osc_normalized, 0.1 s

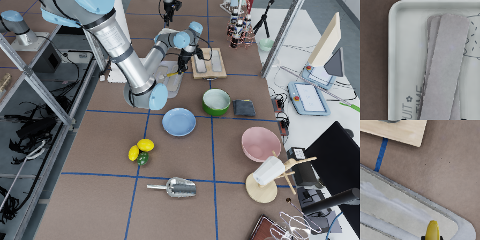R 378 -122 112, -29 -10 -95, 33 -94 0, 17. L 267 437 125, 0 0 -100, -34 -94 0, 68. Camera 431 -1119 1007, -3 56 -83, 100 5 0

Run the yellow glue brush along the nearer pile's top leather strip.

[0.027, -0.153, 0.000, 0.002, -0.002, -0.082, 0.86, -0.020, 0.001, -0.048, -0.002, 0.000, -0.028, -0.56]
